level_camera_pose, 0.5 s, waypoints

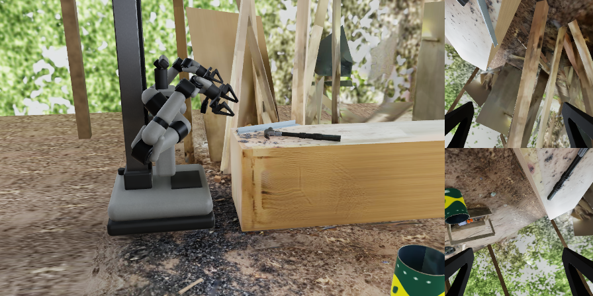R 46 393 1566, 79 60 9, 20 -40 89, 89. L -25 396 2077, 79 61 7, -41 45 79, 89. Camera 1018, 0 34 94, 100 0 0
R512598641579560509520460589089 L494599769579561507459545579089

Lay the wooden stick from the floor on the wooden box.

R509610629578562506529456585089
